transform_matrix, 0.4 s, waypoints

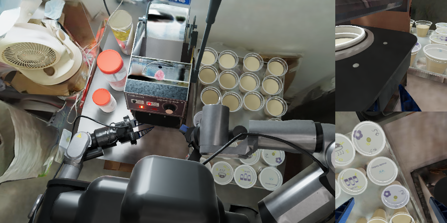R 236 -116 282, 0 0 -100, 34 94 0, 100. L 294 81 132, 46 -87 -15, -88 -47 0, 23. Camera 132 -17 1128, 23 3 -97, 15 -99 0
right matrix: -0.941 0.337 0.001 0.236 0.337 0.941 0.001 -0.116 -0.001 0.001 -1.000 0.282; gripper: 0.100
left matrix: 0.074 -0.884 0.461 0.294 -0.135 -0.467 -0.874 0.081 0.988 0.003 -0.154 0.132; gripper: 0.023

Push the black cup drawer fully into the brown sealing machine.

right matrix: -0.942 0.336 0.003 0.236 0.336 0.942 0.002 -0.116 -0.002 0.003 -1.000 0.282; gripper: 0.101
left matrix: 0.074 -0.885 0.460 0.295 -0.135 -0.466 -0.874 0.082 0.988 0.003 -0.154 0.132; gripper: 0.037
